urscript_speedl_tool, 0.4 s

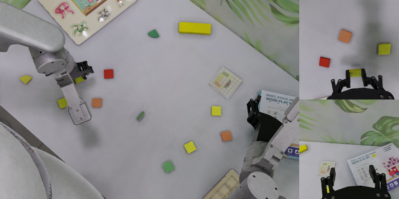R 273 811 160, 38 57 72, 87 3 -49, 71. L -191 953 276, 8 100 5, -92 9 -39, 24. Camera 1004, 0 98 22, 100 0 0

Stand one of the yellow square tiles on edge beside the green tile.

speedl(in_tool([0.000, 0.000, 0.000, 0.00, 0.00, 0.00]), a=5) # right
rq_move(0) # right
speedl(in_tool([0.078, -0.062, -0.001, 0.09, 0.64, -0.26]), a=5) # left
rq_move(196) # left
